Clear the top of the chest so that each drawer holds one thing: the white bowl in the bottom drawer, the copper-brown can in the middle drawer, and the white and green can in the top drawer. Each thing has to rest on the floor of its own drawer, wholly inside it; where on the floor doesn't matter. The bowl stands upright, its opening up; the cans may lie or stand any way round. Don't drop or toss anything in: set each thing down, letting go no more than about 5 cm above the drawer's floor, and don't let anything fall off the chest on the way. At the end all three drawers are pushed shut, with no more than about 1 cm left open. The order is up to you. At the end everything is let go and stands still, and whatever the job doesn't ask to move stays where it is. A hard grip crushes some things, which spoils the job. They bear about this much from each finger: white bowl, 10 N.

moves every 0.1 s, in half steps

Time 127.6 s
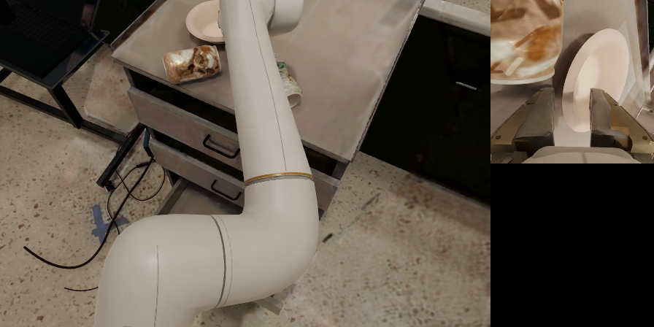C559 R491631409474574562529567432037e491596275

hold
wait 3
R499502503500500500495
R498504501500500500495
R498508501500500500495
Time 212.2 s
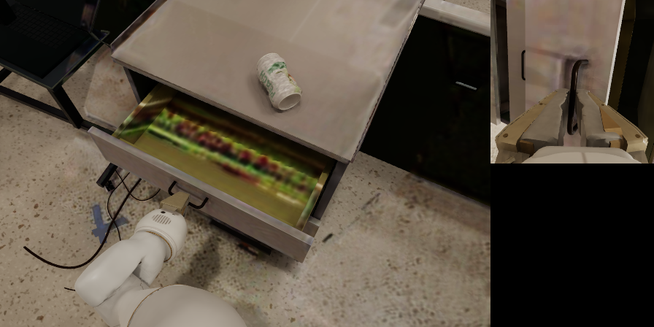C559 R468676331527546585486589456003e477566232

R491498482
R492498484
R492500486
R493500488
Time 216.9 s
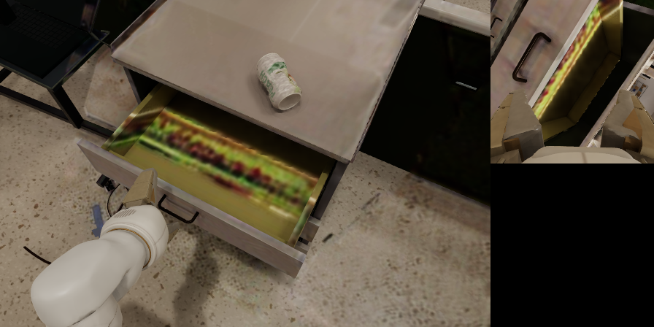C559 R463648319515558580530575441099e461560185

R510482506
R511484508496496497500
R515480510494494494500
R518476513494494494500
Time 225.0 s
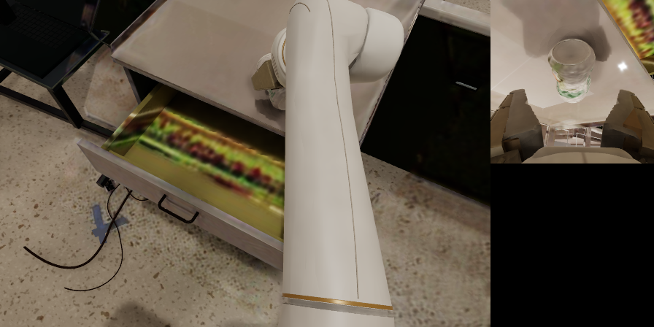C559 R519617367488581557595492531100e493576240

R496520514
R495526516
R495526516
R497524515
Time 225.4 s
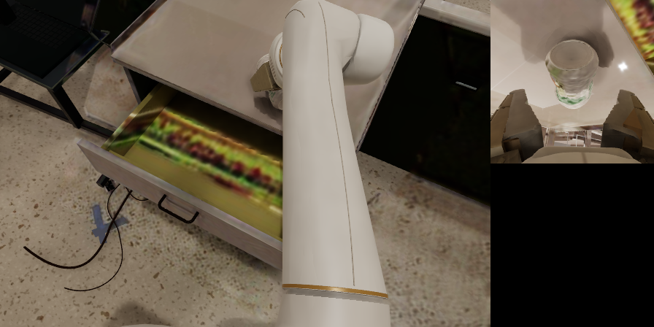C559 R519622370488581557595491531100e493577242

R496522514
R495520512
R495518512
R497516511
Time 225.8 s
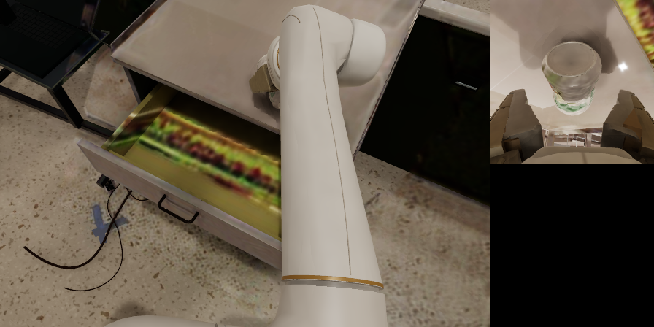C559 R518625373488581557595491531100e493579244

R496516509
R496514509
R498512508
R498512508
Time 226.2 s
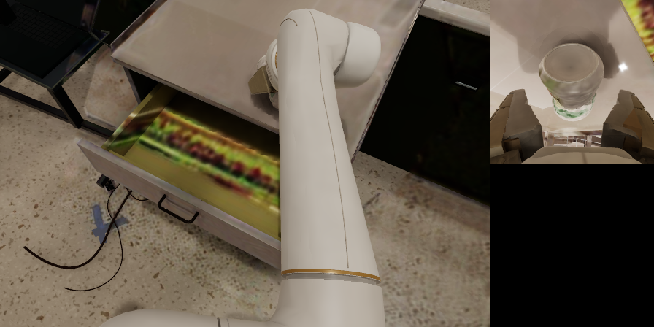C559 R518627374488581557595491531100e494579245

R498510508
R497510506
R497510506
R498510505
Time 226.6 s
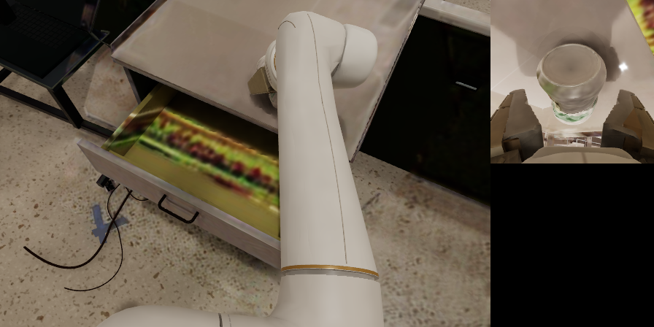C559 R518629375488581557595491531100e494580246

R498510505
R497510506
R497510506
R497510506
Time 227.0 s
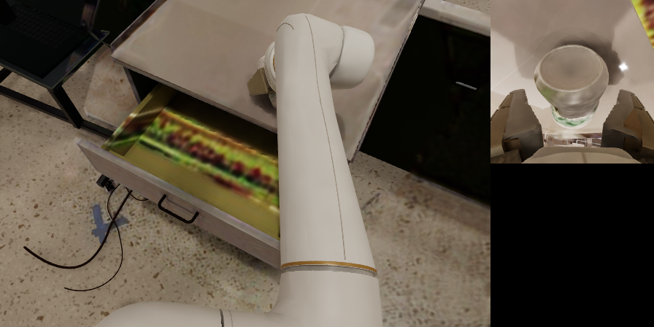C559 R518631376488581557595491531100e494580247

R497510506
R497510506
R497508504
R499504503
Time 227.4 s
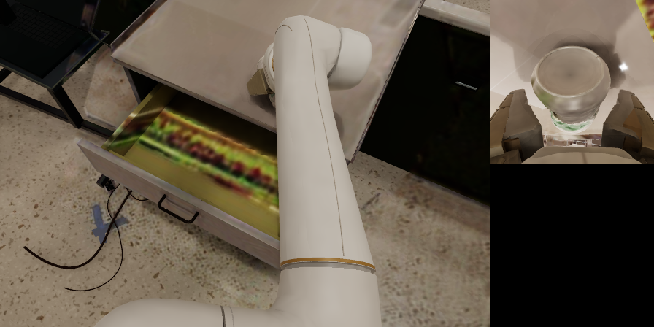C559 R517632377488581557595492531100e494581248

hold
hold
hold
R500500500500498500460
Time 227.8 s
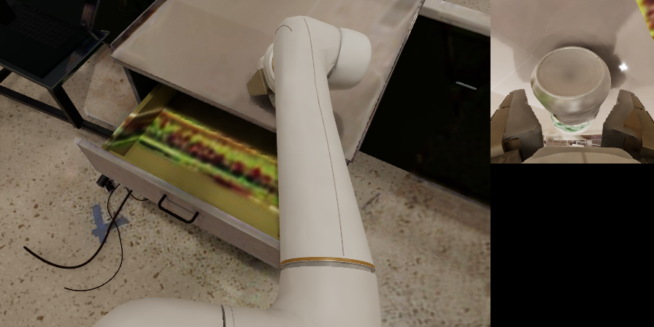C559 R517632377488581557594491532093e494581248

R500500500500498500460
R500500500500500500460
R502500499500500500460
R502500499500500500460
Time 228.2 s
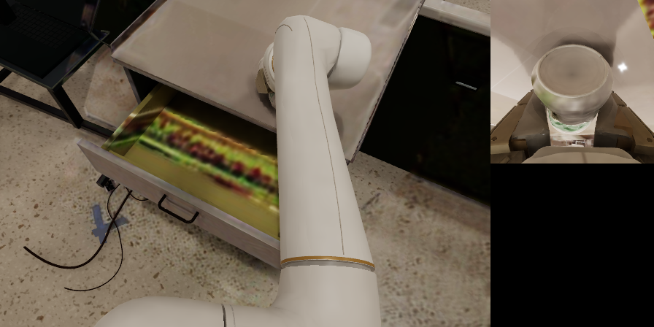C559 R517632378488581557594492532057e494581248

R501500497500500500460
R502500499500500500460
R497490495
R495478491
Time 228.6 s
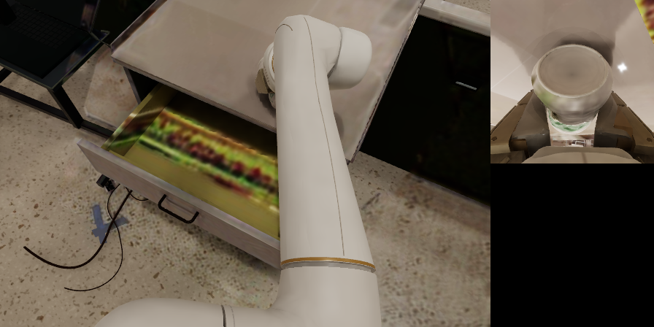C559 R517631377488582557594492532057e494581248

R494470489
R494468489
R493468490
R493468490
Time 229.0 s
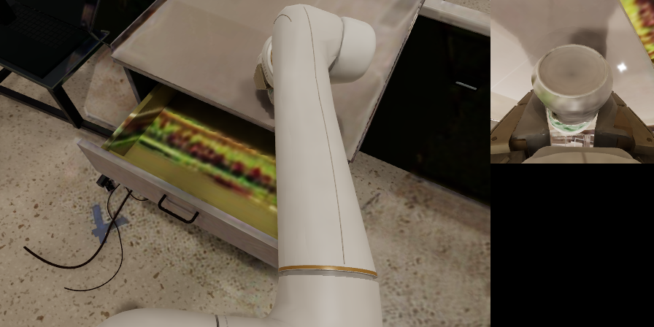C559 R516626374488582557594492532057e493579246

R493470490
R492470493
R494478497
R494488501
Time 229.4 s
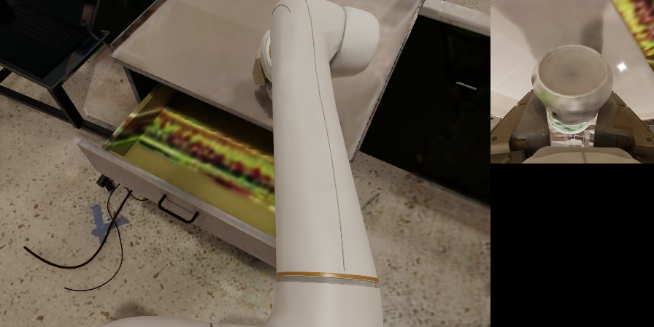C559 R515621373488581557594492532057e493578244

R496496500
R496496500
R496496502
hold
hold
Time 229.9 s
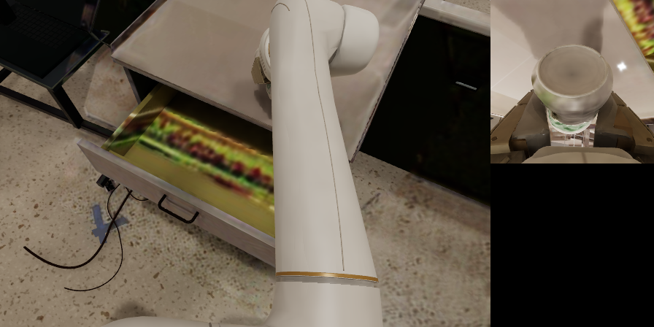C559 R515621373488581557594492532057e493578244

hold
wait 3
R496500488500504500490
R490500478500508500490
R488498473502510499490
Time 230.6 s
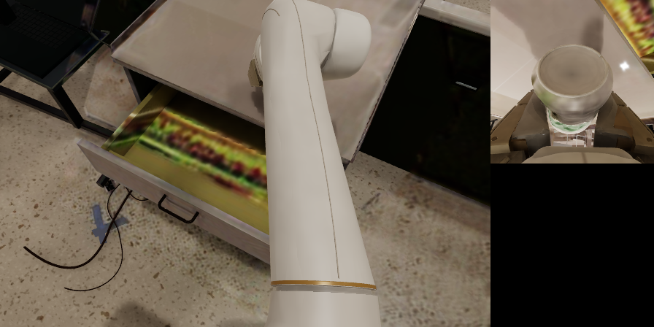C559 R513621371490581557596492528057e491576241

R488496473502510499490
R487496471500510500490
R487498471500510500490
R491498480500506500490
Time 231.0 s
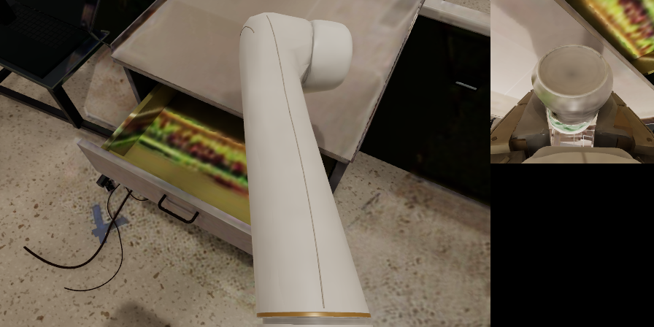C559 R510621366494581558597492521057e489572234

R493498479500506500490
R491502475500510500490
R488500473501512497490
R487500471501510497490
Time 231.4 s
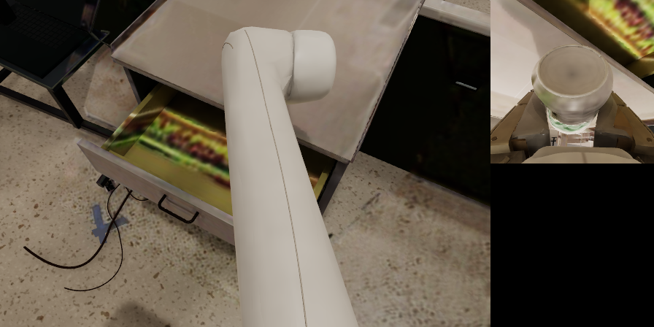C559 R508621361499581558599491514057e487569228

R483498473500508500490
R486500474500510500490
R488500473500510500490
R490500481500506500490
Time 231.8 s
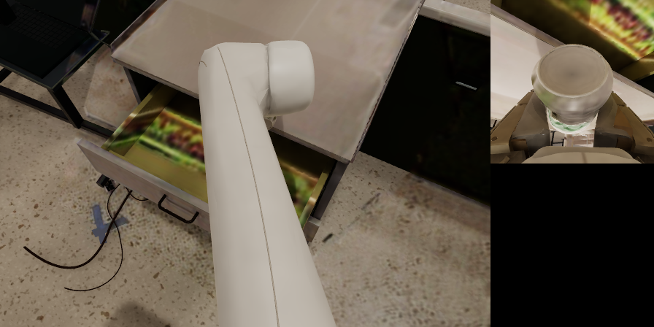C559 R505621356503582558599492507057e484566222

R491502482502508499490
R490508476502512499490
R486506474500512500490
R484506474500512500490
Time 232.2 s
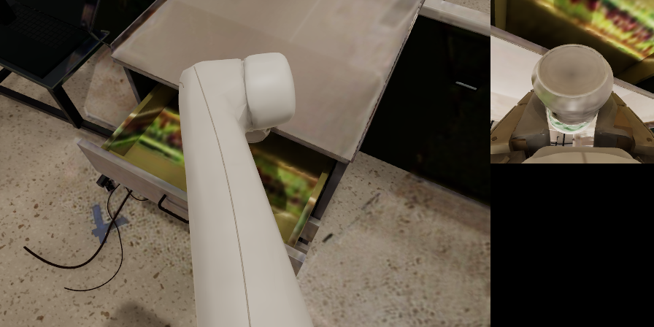C559 R504622351508581558600492497057e482564217

R483508477500510500490
R484512479500508500490
R487516480501508497490
R487518480499508498490
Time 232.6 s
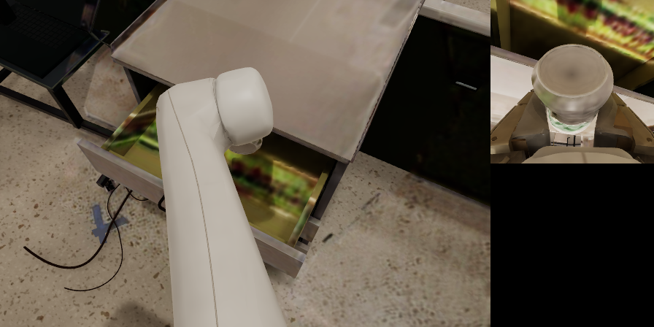C559 R501625347513581557599491490057e480563213

R485518481500508500490
R486520482500508500490
R487520480500508500490
R487518480500508500490
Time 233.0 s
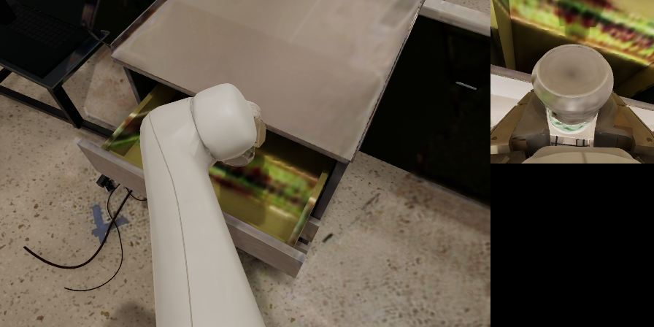C559 R499629343517581556598492482057e478562210

R490512485
R493516490
R495524491
R497530490
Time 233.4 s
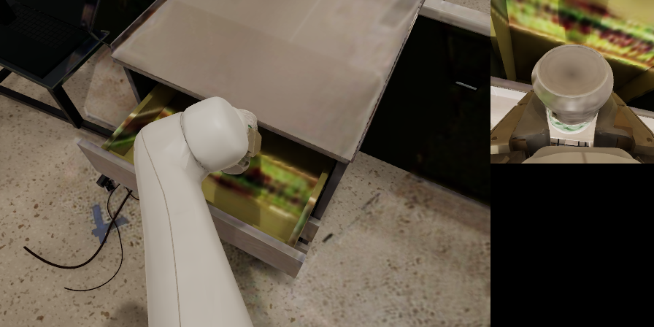C559 R497633341517581555598492482057e478562209

R497530490
R496530488
R496528488
R496528488
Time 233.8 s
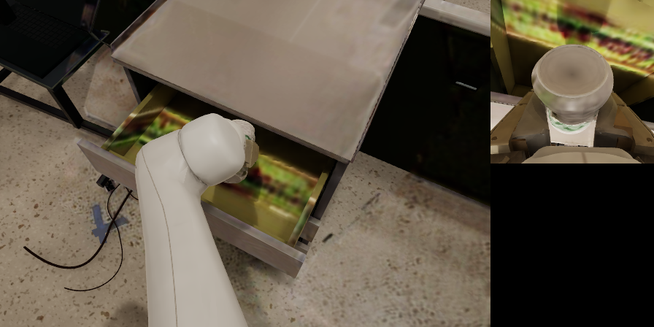C559 R496639339517581555598492482057e478562209

R498522492
R501522493
R501528497
R501534497
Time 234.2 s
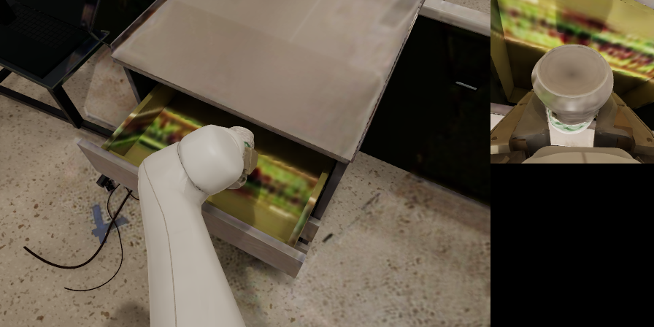C559 R496643339518581556598492482057e478562209

R501534497
R501534497
R501534497
R501534497
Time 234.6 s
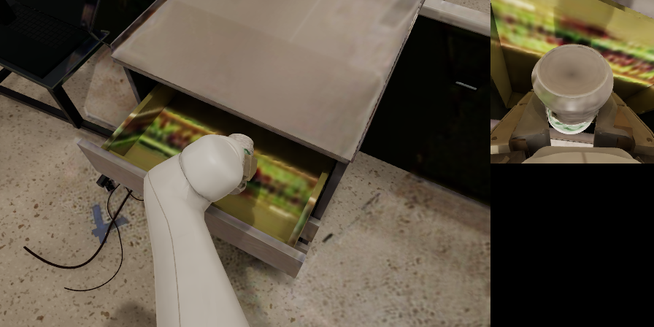C559 R496649339518581556598491482057e478563211

R501528497
R502528499
R503530501
R504534503
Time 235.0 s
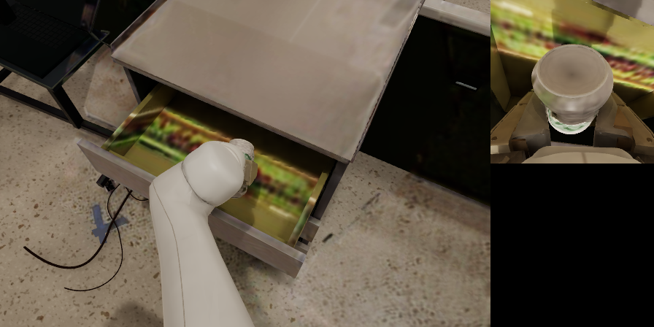C559 R496654339518581556598491481057e479563213

R504534503
R502534504
R502534504
R502534504
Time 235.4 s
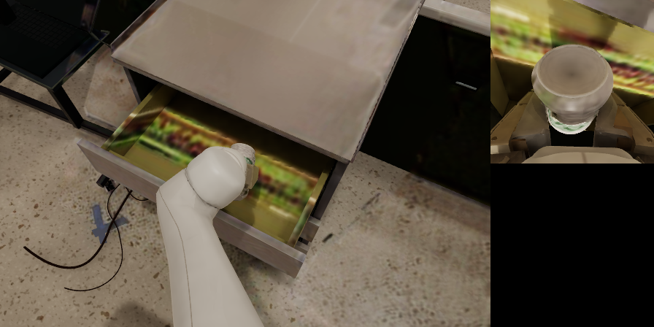C559 R497660340518581556598491481057e481564216

R501528502
R502526504
R505528509
R505532509
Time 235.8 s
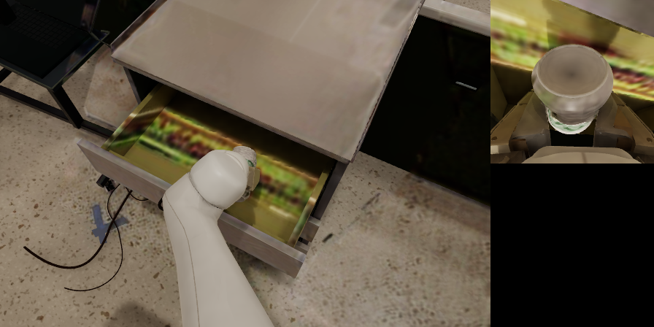C559 R498665342518581556598491481057e482565220

R505532509
R505532509
R505532509
R505532509
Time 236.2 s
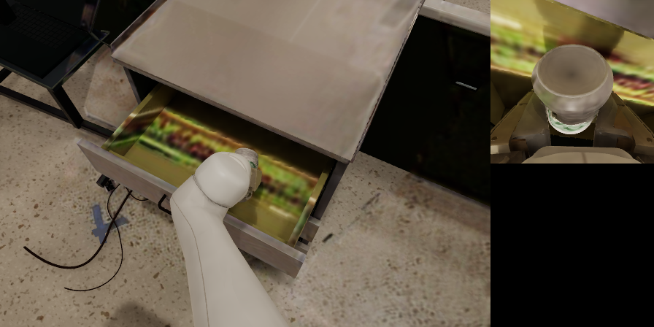C559 R499670344518581556598491481057e484567224

R504526507
R504522507
R505520509
R503518510
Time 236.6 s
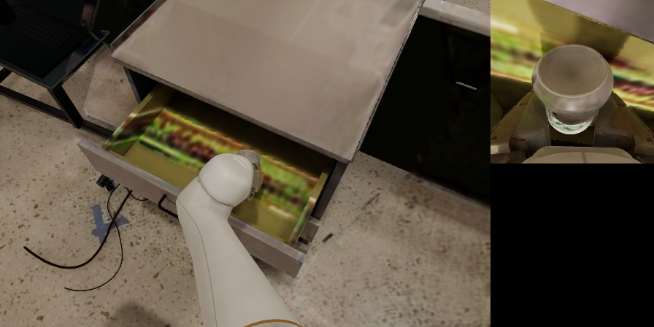C559 R500674345518581555598491481057e485568228

R503516510
R503516510
R502514508
R501512506
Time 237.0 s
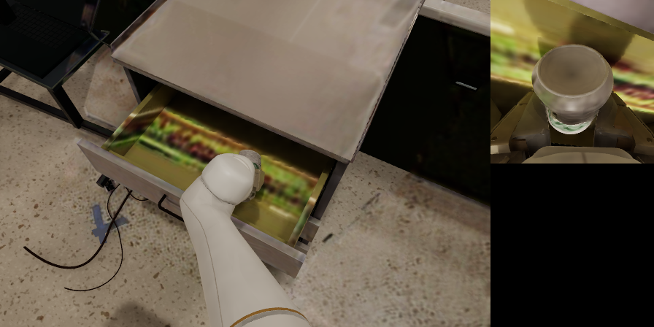C559 R501677347518581555598491482057e486569230

R503512505
R503512505
R501510506
R501508506
